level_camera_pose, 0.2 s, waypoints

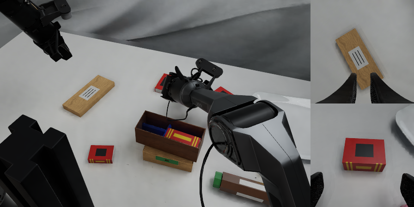R 173 559 574, 57 64 51, 68 -2 -74, 89. L -235 399 577, 32 89 31, 47 13 -87, 15. Camera 616, 0 72 70, 100 0 0
R543640393557564551568498426089 L441600394532589531547513413015

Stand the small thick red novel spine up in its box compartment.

R545640394558564550565500424089 L441600394532589531547514413015
